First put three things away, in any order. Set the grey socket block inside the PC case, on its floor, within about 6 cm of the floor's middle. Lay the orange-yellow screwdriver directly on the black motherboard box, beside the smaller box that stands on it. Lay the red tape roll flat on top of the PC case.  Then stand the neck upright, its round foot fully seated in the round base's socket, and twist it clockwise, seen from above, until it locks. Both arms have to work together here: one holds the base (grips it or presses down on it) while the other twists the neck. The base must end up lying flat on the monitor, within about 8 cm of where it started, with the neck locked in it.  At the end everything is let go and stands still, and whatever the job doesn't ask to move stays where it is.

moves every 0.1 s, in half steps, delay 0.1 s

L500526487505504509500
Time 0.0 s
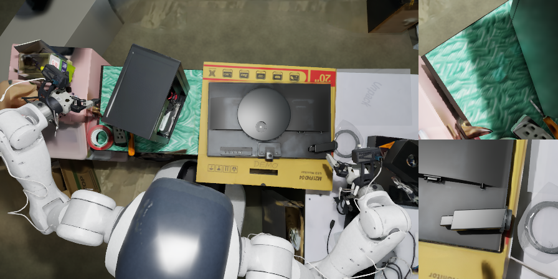C586 R611727254489560579599502512121e582726144 L397724312552559562578497437121e370727203

L498550473513506517500
L499562462511508517500e522504428
L497562463507510514500e514490429
L490566457503514514500
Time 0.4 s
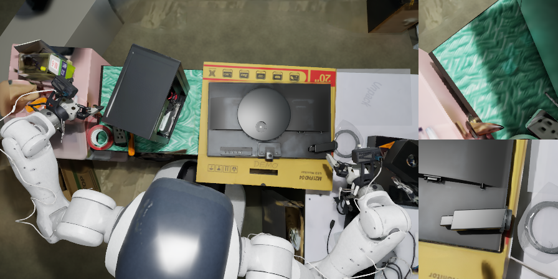C586 R611727254489560579599502512121e582726144 L397733307548560564574511434121e374729195

L490562457500514511500
L488558457497514510500
L487556458496516508500e466440449
L482556458492518507500e424386445
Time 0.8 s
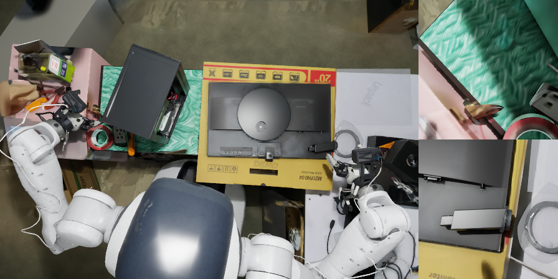C586 R611727254489560579599502512121e582726144 L395745299550563560565518426121e376727187

L480566446485522512500
L477566443483522511500
L477560444481524507500e437380508
L478552453482522509500e446396522
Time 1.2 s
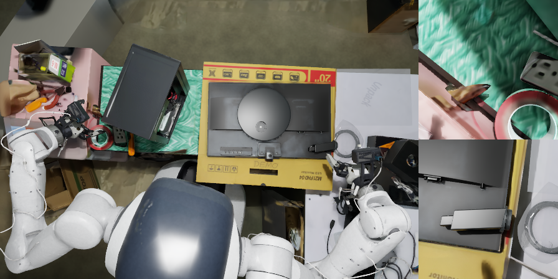C586 R611727254489560579599502512121e582726144 L392755290555569547552516416121e363706181

L478544459484518508500
L483532470489514504500
L485526478491512503500e481454524
L490522478491510505500e482456526
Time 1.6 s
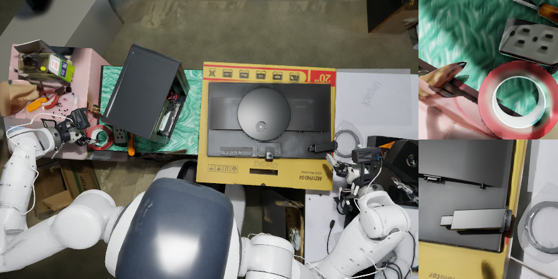C586 R611727254489560579599502512121e582726144 L389763283557575534540510409121e356691185

L488522479491510505500
L488522479491512505500
L489520481491512505500e488472526
L490520480491510505500e488472526
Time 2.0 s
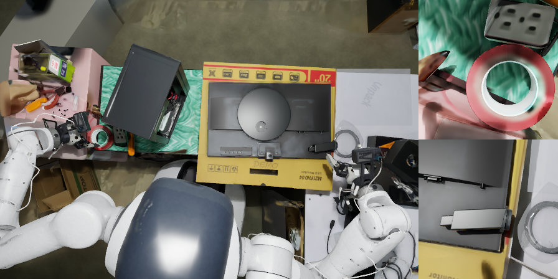C586 R611727254489560579599502512121e582726144 L387767279557578525533506406121e353686190

L489522481491510505500
L491514488494506502500
L494512489496506501500
L494514489497506503500
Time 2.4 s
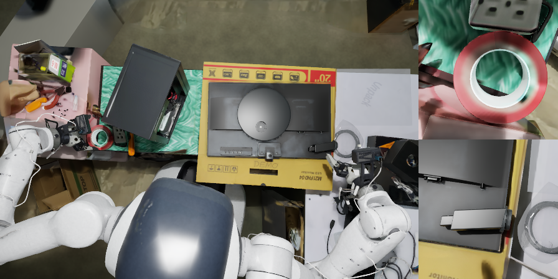C586 R611727254489560579599502512121e582726144 L385770276556581518527502404121e351682193

L496514489494506502500
L497508492
L498508494
L498510494499502503500
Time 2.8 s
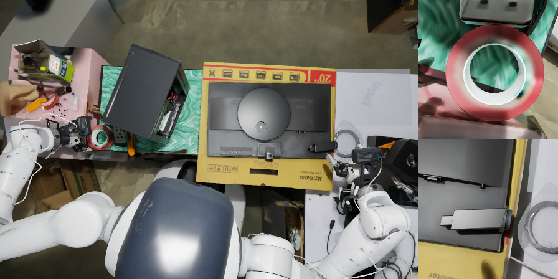C586 R611727254489560579599502512121e582726144 L384773275556582514524500403121e351681196

L498512494
L499512496498504501500
L499512496
L497506499
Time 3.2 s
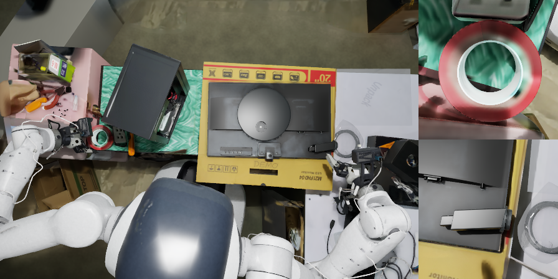C586 R611727254489560579599502512121e582726144 L384775273556582512522500402121e351681196

hold
hold
hold
L498526501500510504500
L497546499498518507500
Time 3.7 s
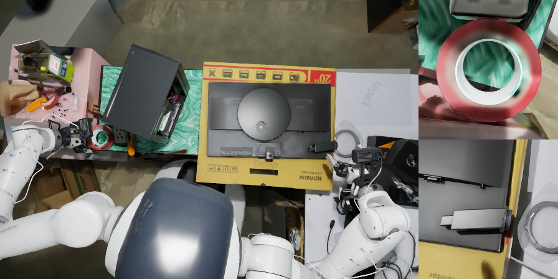C586 R611727254489560579599502512121e582726144 L384776273555583511521500402121e350681198

L499542498498516505500
L499536498500512504500
L499532498500510504500
L501528497500510504500
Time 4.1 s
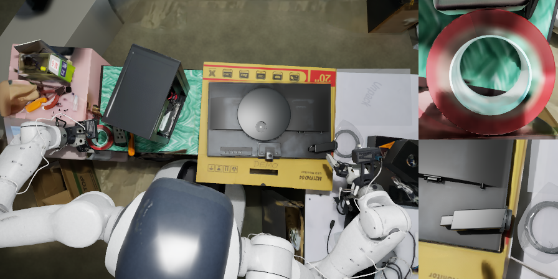C586 R611727254489560579599502512121e582726144 L384784273553585505510500401121e349681206

L500522500500508504500
L499514498
L500510500500504500500
L500512500500506500500
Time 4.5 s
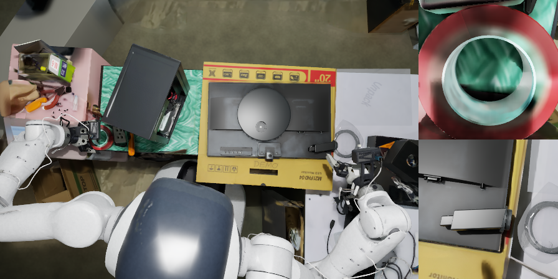C586 R611727254489560579599502512121e582726144 L384788273551586503506500400121e349681210

L500512500499506503500
L499512498e500508506
L498512501501504502500e500508504
L498508501
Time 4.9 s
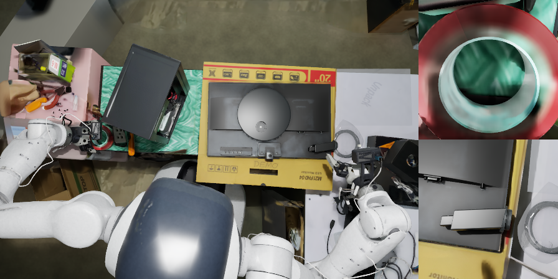C586 R611727254489560579599502512121e582726144 L384790273550586501502500400121e349681213

L501504502500502500460
L501502502500500500460
L500502500500500500460
L499502498501500502460
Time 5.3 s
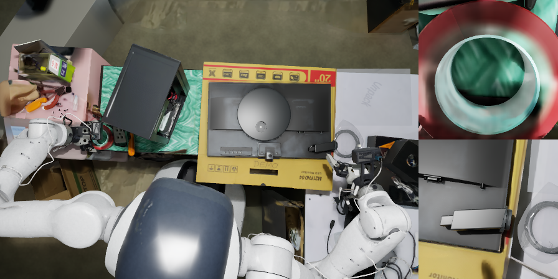C586 R611727254489560579599502512121e582726144 L384791273550586500501500400115e349681214

L499502498501500502460
hold
hold
hold
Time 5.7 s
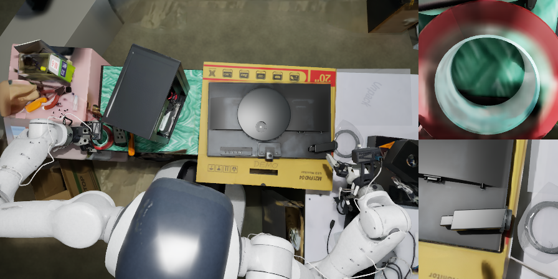C586 R611727254489560579599502512121e582726144 L384791273550587500501500400115e349681212

L501456502
L502408506502496499490
L515390535509486495490
L524396553512478493490
L526412554513478495490
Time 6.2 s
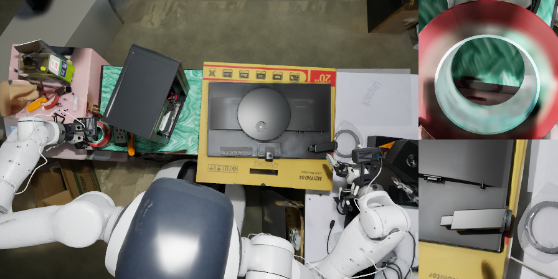C586 R611727254489560579599502512121e582726144 L386775277551586506508502400115e349680204

L525422555516476496490
L529422560516476496490
L529420562516478496490e504522482
L531414561514480497490e503526490
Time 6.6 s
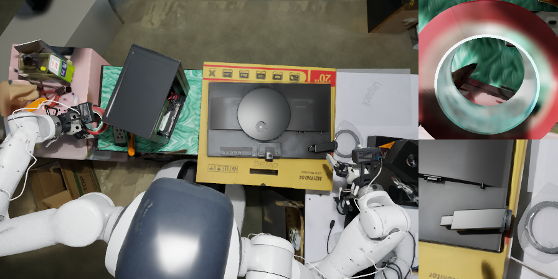C586 R611727254489560579599502512121e582726144 L391758289551583523526511404115e350678199

L533406565513482495490
L531400561512486498490
L529400555508490499490e496510525
L528396547504494499490e496514536
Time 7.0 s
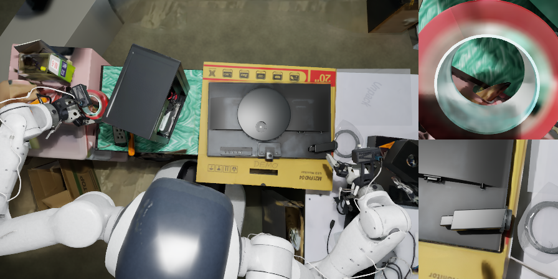C586 R611727254489560579599502512121e582726144 L396740301549580535539516409115e350680201

L531388548506498498490
L529388545504500499490
L531390538
L539392530497502499490e503504576
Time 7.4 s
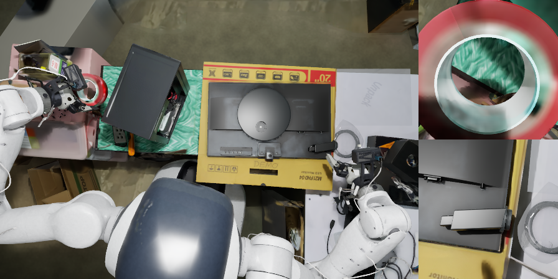C586 R611727254489560579599502512121e582726144 L402719308549579536541516410115e349680210

L550390526495504498490
L558414519496504500490
L559434510496502501490
L564458500492502503490
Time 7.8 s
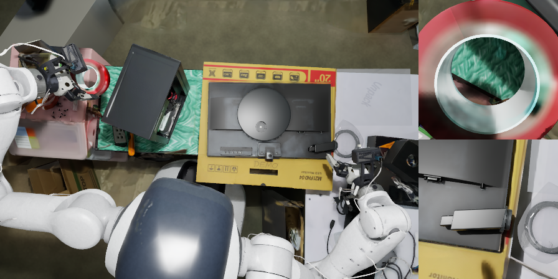C586 R611727254489560579599502512121e582726144 L412701312550581532540511409115e350677225

L567470497492500503490
L567486490492500503490
L567494486492502503490
L557500487494502502490
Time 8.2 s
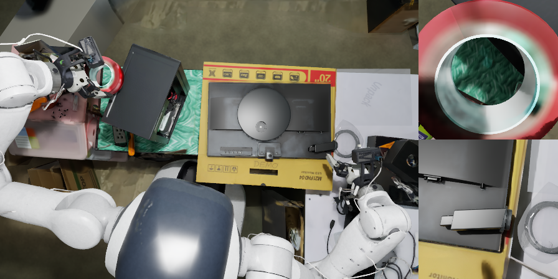C586 R611727254489560579599502512121e582726144 L425696311548583527541506409115e353672234

L547504489496500501490
L537506491496500501490
L531506491
L527506492496500501490e507474508
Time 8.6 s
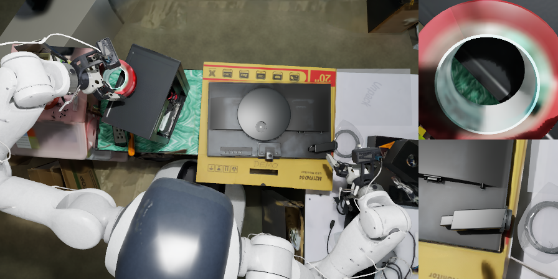C586 R611727254489560579599502512121e582726144 L434697309547585525541503409115e355669239

L527508492e507472506
L527504492499500503490
L527502492499500503490
L527506492496500501490
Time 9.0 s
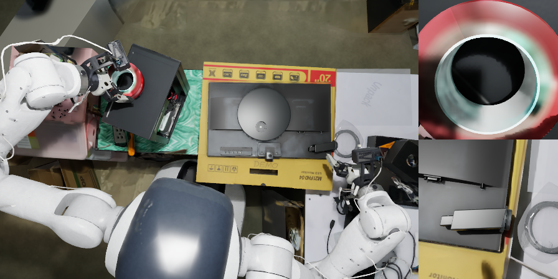C586 R611727254489560579599502512121e582726144 L439699308546586523542502409115e356665240

L527510492
L515508494
L511510494
L511514496498500501490
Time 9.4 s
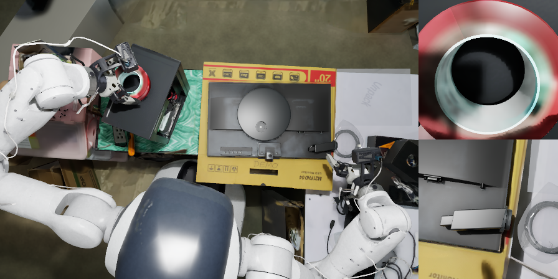C586 R611727254489560579599502512121e582726144 L443700307546586522542501409115e357663242

L513514495
L508508497
L504508499
L502510499
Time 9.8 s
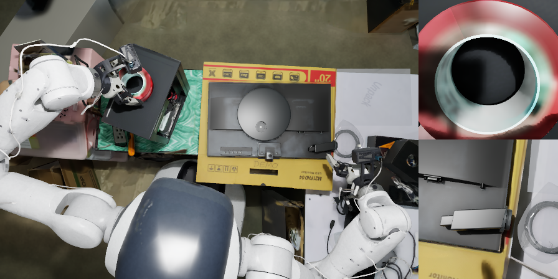C586 R611727254489560579599502512121e582726144 L445702306545587521542500409115e358663243

L502512499
L502512499e501492497
L501512497e500492496
L501506497
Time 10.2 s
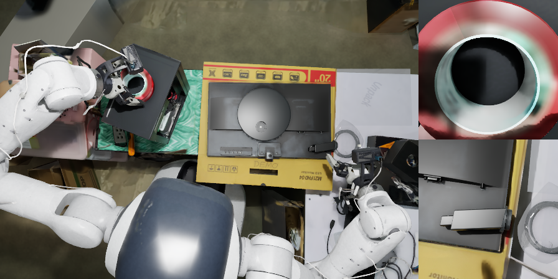C586 R611727254489560579599502512121e582726144 L445704306545587521542500409115e358663243

hold
hold
hold
hold
L502500499498500501514
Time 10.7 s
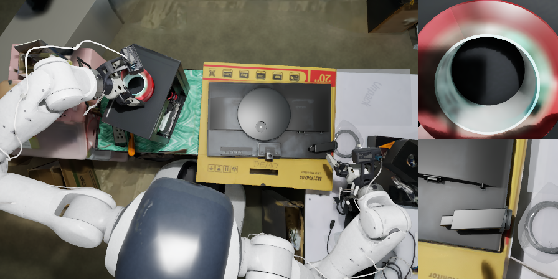C586 R611727254489560579599502512121e582726144 L445705306546586521542500409115e358662242

L502498499498500501506
L500498500500500500505
hold
hold
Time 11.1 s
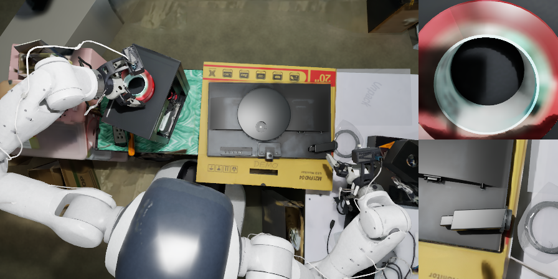C586 R611727254489560579599502512121e582726144 L445705306545587521542500409120e358662242

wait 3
L480462499
L464424494499500498500
L449436500501498491500
L438472500500496489500
L432500495497494491500
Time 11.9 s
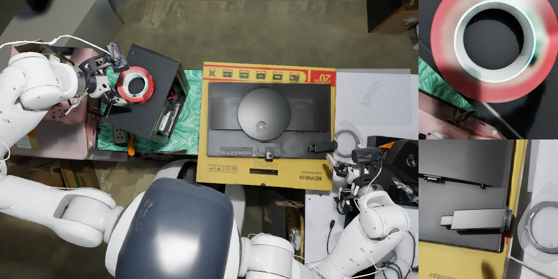C586 R611727254489560579599502512121e582726144 L439695305547586520541499409120e356664240

L434504495497496491500
L435512492497494491500
L435518492497492491500
L439526491497492492500
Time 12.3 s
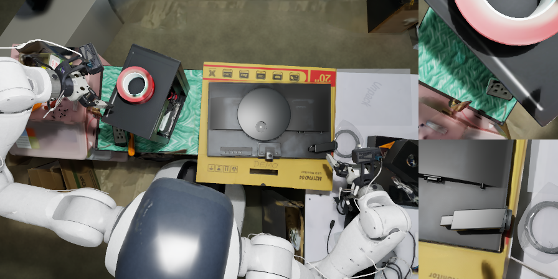C586 R611727254489560579599502512121e582726144 L423697303552583519545493411120e352676231

L441532490497490492500
L442542487495488493500
L446546486493488494500
L450550486494488496494
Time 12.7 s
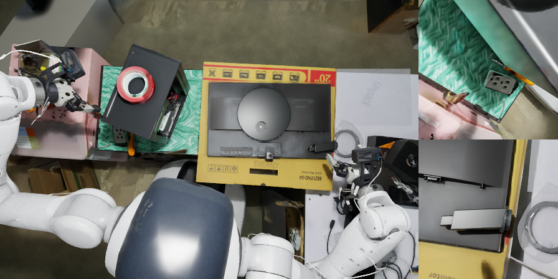C586 R611727254489560579599502512121e582726144 L412704301555581522550489414120e350685221

L452552486495486498494
L460556485495486498489
L464558483495486498492
L468562482495486498488
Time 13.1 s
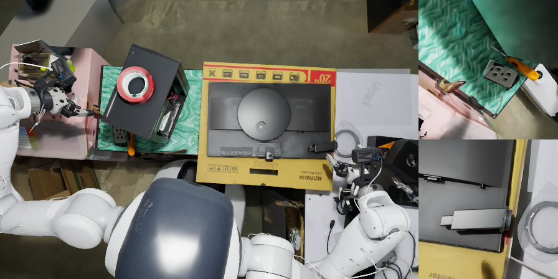C586 R611727254489560579599502512121e582726144 L402714299554581525558486420110e350691212

L472562483493484498492
L476564481493484498488e505500449
L478564480493482498492e504492447
L478568474494482500489
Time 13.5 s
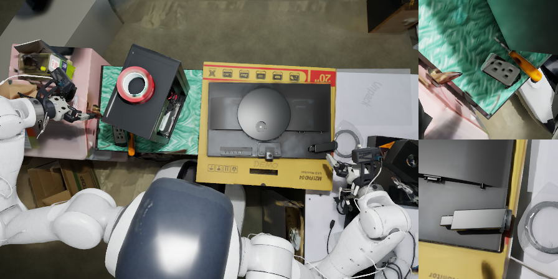C586 R611727254489560579599502512121e582726144 L397725296552581528566483427098e352694203

L482568475494482500492
L490568474495482498488
L493566475495482498492
L498566471495480498489e516500451
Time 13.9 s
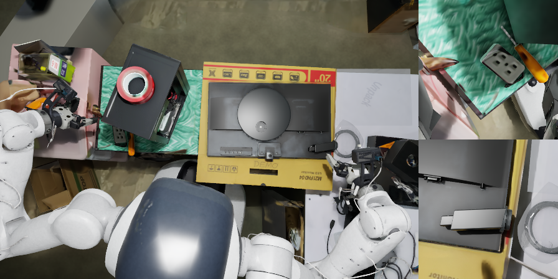C586 R611727254489560579599502512121e582726144 L392740291548582533576481438082e355697192

L502566470497480499492e517500449
L503568463497480499488
L510564462497480499492
L515560460499480498489
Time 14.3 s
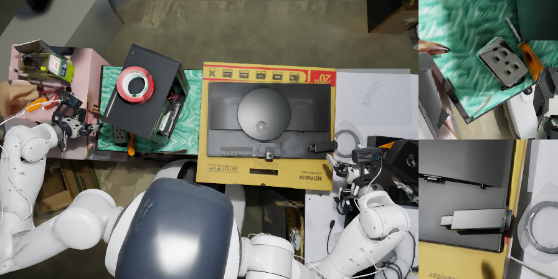C586 R611727254489560579599502512121e582726144 L391752286543582538583480449071e358698183

L520558461501480497492
L523556457502478499488
L528554455504478499492
L535550455504480499490
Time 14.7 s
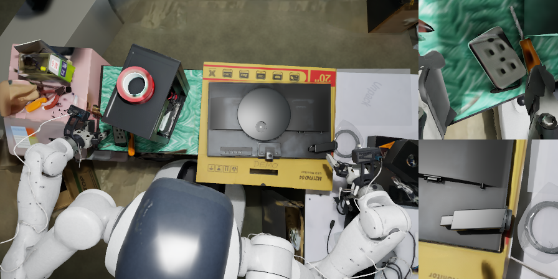C586 R611727254489560579599502512121e582726144 L394765278535581547591482464055e367702170

L535546455504480499493
L532534460504484499500
L528526466504488499500
L523520475504490499500
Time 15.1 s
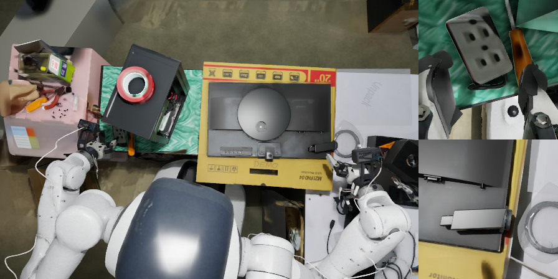C586 R611727254489560579599502512121e582726144 L400773271528579554595484475047e378703160

L520518478502492499500
L518514479502492499500
L518514479504492499500e538498475
L518514479503492501500e540498475
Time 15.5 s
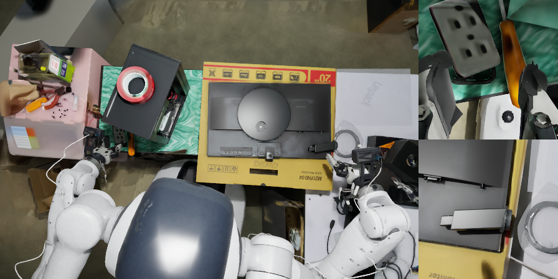C586 R611727254489560579599502512121e582726144 L403776266525577558597485480047e384702154

L520514480502492499500
L521510482504492499500
L520512478504492500500
L513508484
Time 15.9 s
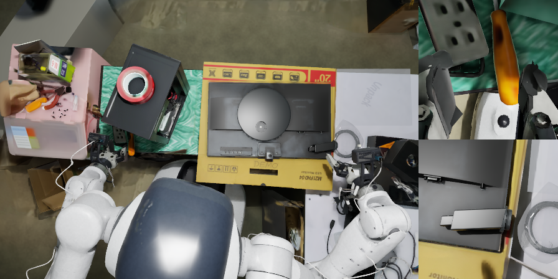C586 R611727254489560579599502512121e582726144 L406778263521576561598486484047e391701151

L512508487
L510506488503496501500
L510506488e531496486
L507504491e526502490
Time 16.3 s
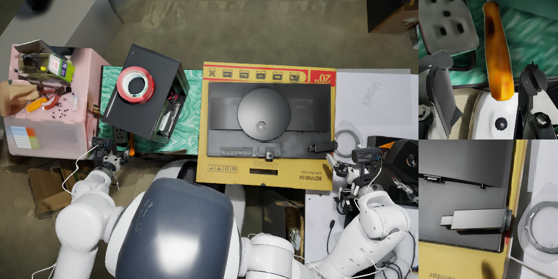C586 R611727254489560579599502512121e582726144 L409780260519575564598487487047e395699148

L506502493500496500500
L508502493
L510504492502496499500
L507504491
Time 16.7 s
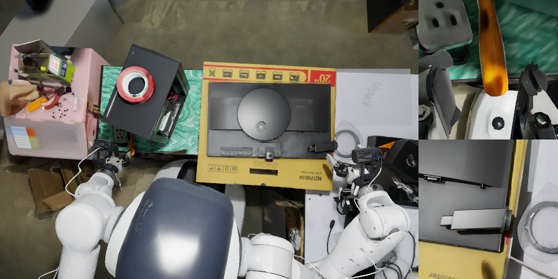C586 R611727254489560579599502512121e582726144 L410780259517574565599487489047e399699146

L507506491500496500500
L504506492
L503502497
Le512502498
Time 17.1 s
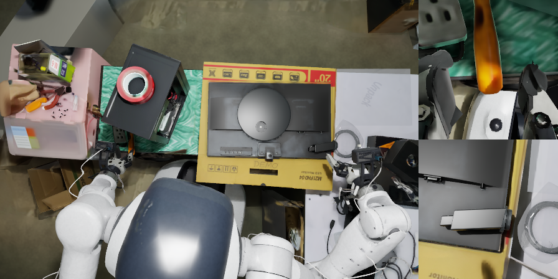C586 R611727254489560579599502512121e582726144 L412781258516574565599487490047e401698145

Le512502498
hold
hold
hold
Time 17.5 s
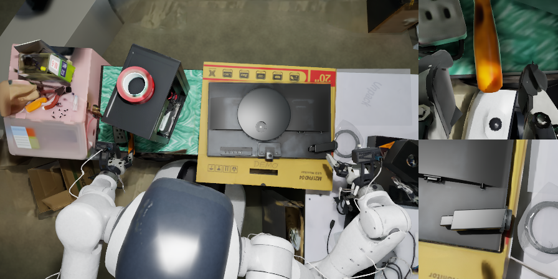C586 R611727254489560579599502512121e582726144 L412781258516574565599487491047e403699145

L503518501502496499500
L505532502501492497500
L508536499499492496500
L507528502501494502500
L505522502500496504500
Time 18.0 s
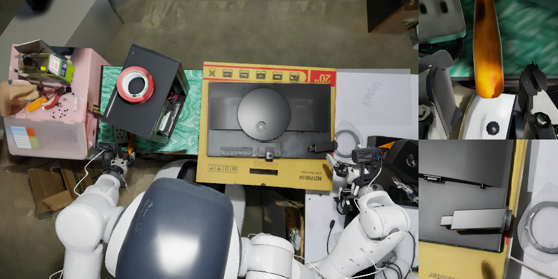C586 R611727254489560579599502512121e582726144 L412786258513574566599487494047e404702146

L507518502499498503500
L503514501
L502512499501498502500
L503512501501498504500
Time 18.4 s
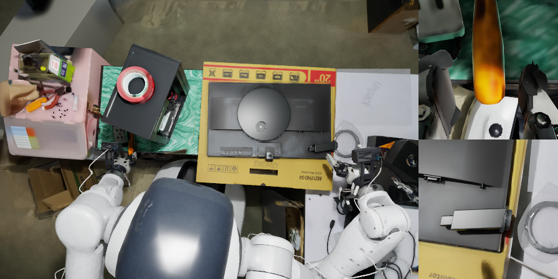C586 R611727254489560579599502512121e582726144 L413789258511574566599489496047e405704147

L504512500500498504500
L504512500
L504508500
L502506499500498500460
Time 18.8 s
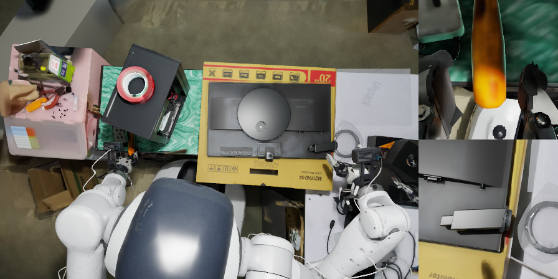C586 R611727254489560579599502512121e582726144 L413792259508574567600492496047e406706147

L500506500500498500460
L502504499500500500467
L501502497500500500476
L501504497500500500476
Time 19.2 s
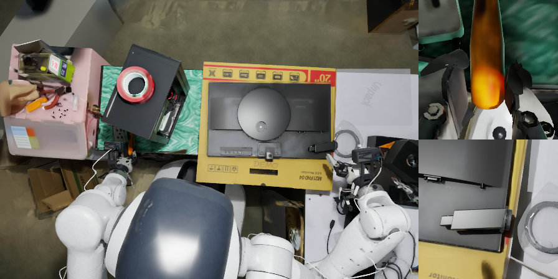C586 R611727254489560579599502512121e582726144 L413792259508574567600493497026e407706147

L501504497500500500476
L501502497
L501502497
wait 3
L494474502499502498490
L487444505500504496490
